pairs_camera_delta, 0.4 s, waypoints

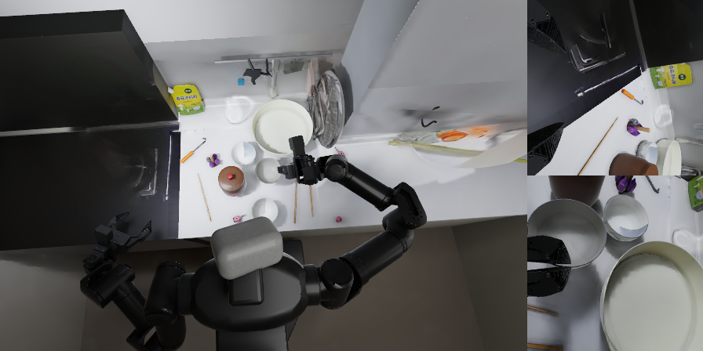R 77 -32 1166, -33 -7 94, 92 -24 30, 2. L -496 162 1091, 26 -57 78, 94 33 -7, 92. Camera 1219, -1 -29 -96

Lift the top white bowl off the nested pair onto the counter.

R: position x=+3 y=+6 z=+54 rotation rx=-0.9 ry=+0.4 rz=-0.1 grip=-2
